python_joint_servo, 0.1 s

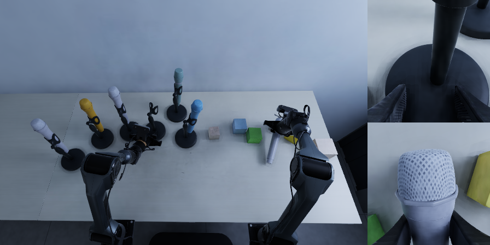R joints -12 123 -90 -1 48 7, 457 -420 65, 24 -7 -97, -36 -93 -2, 38. L joints -9 123 -47 11 -35 -6, 460 210 30, 79 -22 -57, -26 -97 0, 48. Camera 4 1 967, 48 4 -87, 2 -100 -3
right.servo_j([-0.214, 2.144, -1.566, -0.014, 0.833, 0.123])
right.gripper.move(0.038)
left.servo_j([-0.157, 2.149, -0.825, 0.197, -0.617, -0.112])
left.gripper.move(0.048)

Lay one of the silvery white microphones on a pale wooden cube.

right.servo_j([-0.211, 2.163, -1.539, -0.007, 0.793, 0.121])
right.gripper.move(0.000)
left.servo_j([-0.190, 2.062, -0.707, 0.228, -0.711, -0.104])
